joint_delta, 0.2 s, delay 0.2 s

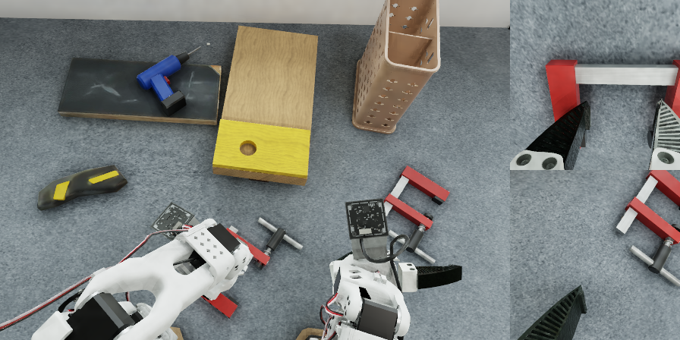R joints 10 -105 89 70 -64, 128 -163 58, 55 -19 -81, 7 -96 27, 110. L joints 38 -12 53 52 12, 105 20 15, -3 2 -100, 84 -54 -3, 44. Camera 3 5 560, 42 -3 -91, 3 -100 5

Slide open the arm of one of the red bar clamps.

L498499495512503496
